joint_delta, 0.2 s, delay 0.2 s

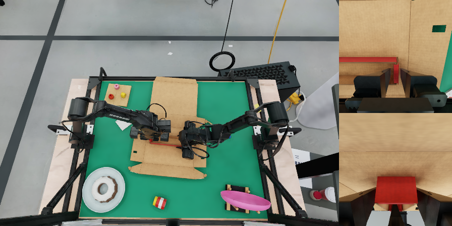R joints 3 110 45 18 6 6, -7 -29 15, 7 70 -71, -100 10 0, 55. L joints 2 113 73 -50 -1 -83, 8 114 25, 0 0 -100, 10 100 0, 18. Camera -284 9 1012, 40 1 -91, 1 -100 -1

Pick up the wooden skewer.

R500432523412500501501 L502467546418500503501
